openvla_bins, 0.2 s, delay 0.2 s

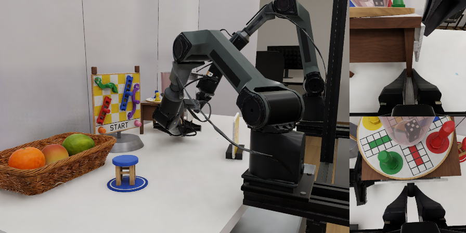R 86 -29 1221, -42 87 26, 25 -17 95, 16. L 25 53 1160, 22 24 94, 97 4 -24, 11. Camera 282, 0 -98 -18

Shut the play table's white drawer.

124 128 129 128 128 128 0 128 128 128 128 128 128 0
